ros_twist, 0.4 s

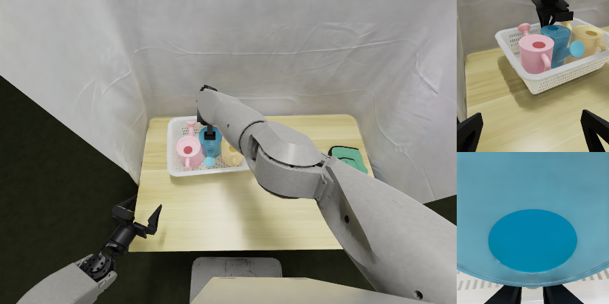R 695 131 102, 18 1 -98, -1 100 1, 18. L 330 319 184, 89 -33 -31, -35 -94 0, 89. Base. Head 0 64. Camera 164 64 912, 44 -1 -90, 1 -100 1

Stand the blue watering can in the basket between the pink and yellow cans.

right_twist: {linear: {x: -0.014, y: 0.035, z: 0.046}, angular: {x: 0.03, y: 0.01, z: 0.03}}
right_gripper: {position: 0.040}
left_twist: {linear: {x: 0.000, y: 0.000, z: 0.003}, angular: {x: 0.00, y: -0.01, z: -0.01}}
left_gripper: {position: 0.090}
cmd_vel: {linear: {x: 0.000, y: 0.000}, angular: {z: 0.003}}
head: {pan: 0.00, tilt: 0.00}
